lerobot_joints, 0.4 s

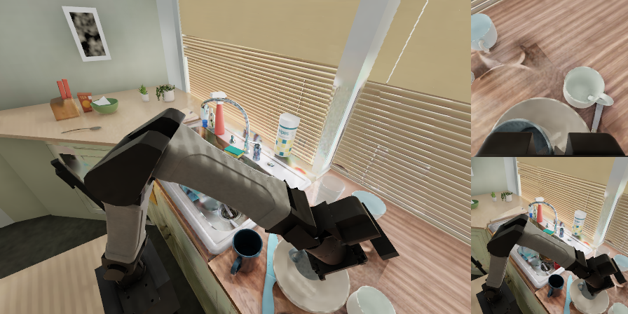R joints -43 108 77 -17 -9 -3, 358 -305 152, 59 -34 -74, -57 -82 -8, 7. Camera 47 -316 611, 53 60 -59, 77 -64 5
{"j1.pos": -43.3, "j2.pos": 107.8, "j3.pos": 76.9, "j4.pos": -17.3, "j5.pos": -9.0, "j6.pos": -3.1, "grip.pos": 9}

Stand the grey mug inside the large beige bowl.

{"j1.pos": -44.6, "j2.pos": 110.3, "j3.pos": 71.2, "j4.pos": -9.8, "j5.pos": -9.7, "j6.pos": -4.1, "grip.pos": 0}
